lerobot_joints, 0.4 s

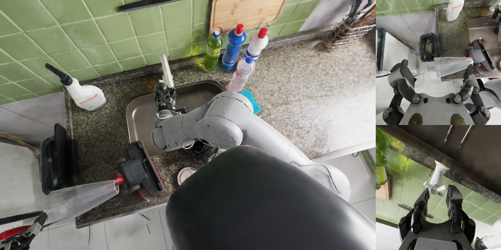R joints 32 -112 -69 -85 -49 -54 65, 570 -120 207, 85 -49 -22, 36 82 -45, 43. L joints 112 -30 -160 -118 -7 -18 -81, 356 438 403, 73 -31 -61, -40 -92 -1, 121. Camera 191 17 956, 23 -15 -96, -56 -83 0
{"right_j1.pos": 31.8, "right_j2.pos": -112.0, "right_j3.pos": -68.9, "right_j4.pos": -84.6, "right_j5.pos": -48.9, "right_j6.pos": -54.3, "right_j7.pos": 64.9, "right_grip.pos": 36, "left_j1.pos": 111.6, "left_j2.pos": -29.7, "left_j3.pos": -159.9, "left_j4.pos": -117.9, "left_j5.pos": -7.0, "left_j6.pos": -17.9, "left_j7.pos": -80.9, "left_grip.pos": 100}

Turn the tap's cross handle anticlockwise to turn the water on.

{"right_j1.pos": 31.4, "right_j2.pos": -111.4, "right_j3.pos": -68.4, "right_j4.pos": -84.6, "right_j5.pos": -49.0, "right_j6.pos": -54.7, "right_j7.pos": 65.8, "right_grip.pos": 31, "left_j1.pos": 111.6, "left_j2.pos": -29.7, "left_j3.pos": -159.9, "left_j4.pos": -117.9, "left_j5.pos": -7.0, "left_j6.pos": -17.9, "left_j7.pos": -80.9, "left_grip.pos": 100}
